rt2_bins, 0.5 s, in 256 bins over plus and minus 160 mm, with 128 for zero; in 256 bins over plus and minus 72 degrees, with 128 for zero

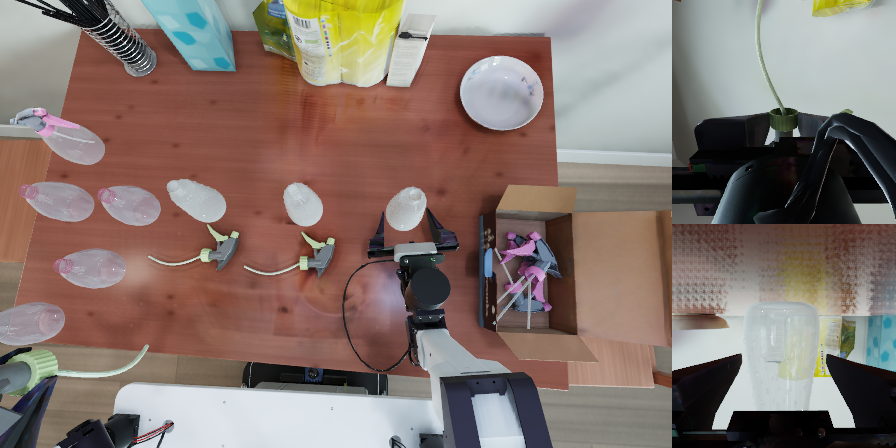R 455 -242 56, 95 12 -28, -13 99 0, 87. L 234 83 477, 79 -61 -9, 61 79 0, 28. Camera 310 -146 713, 18 7 -98, 6 -100 -6

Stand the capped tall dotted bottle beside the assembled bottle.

0 135 129 120 128 128 128 0 128 128 128 128 128 128 255
